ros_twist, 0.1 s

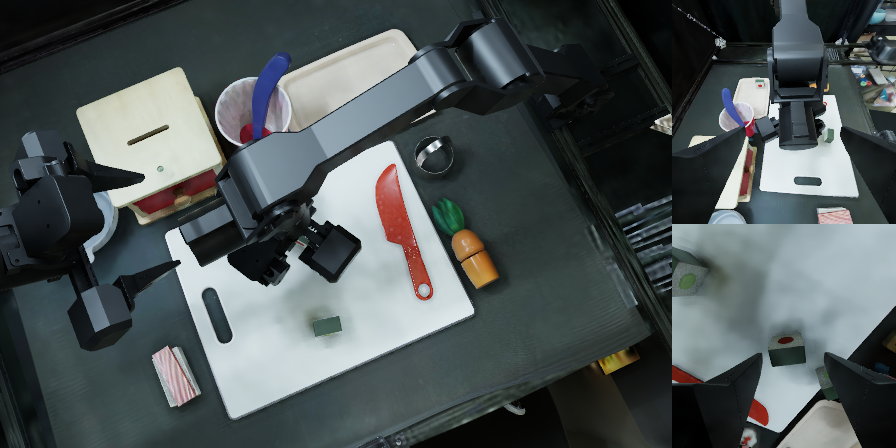R -14 -21 66, -1 -5 -100, 89 46 -3, 57. L -4 106 313, -1 -79 -61, -100 1 0, 86. Camera -195 7 870, 20 -10 -98, -44 -90 0

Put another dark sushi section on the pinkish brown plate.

right_twist: {linear: {x: -0.007, y: -0.035, z: -0.039}, angular: {x: 0.01, y: 0.00, z: 0.55}}
right_gripper: {position: 0.057}
left_twist: {linear: {x: 0.000, y: 0.000, z: 0.000}, angular: {x: 0.00, y: 0.00, z: 0.00}}
left_gripper: {position: 0.086}
